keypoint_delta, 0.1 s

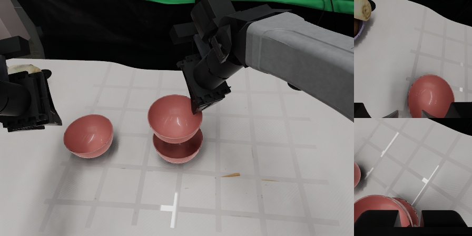R 27 421 371, -38 85 38, 86 17 49, 3. L -287 412 333, 5 79 61, 98 -14 11, 37. Camera 535, -3 77 64, 100 4 0

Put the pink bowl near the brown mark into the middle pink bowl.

R501526501506505493498504489 L499518500494506492503505490
